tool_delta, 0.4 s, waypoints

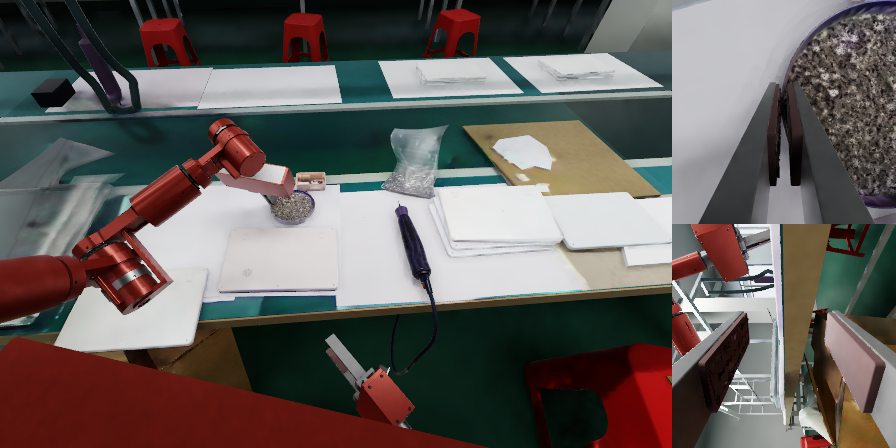R -3 617 228, -63 0 78, 0 100 0, 46. L -167 589 606, 9 91 39, 97 1 -25, 3. Base. Head 11 49. Camera 612, 0 75 66, 100 0 0

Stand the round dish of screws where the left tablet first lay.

R500500500500500500499 L500500489500498500497 B500500500 E500500
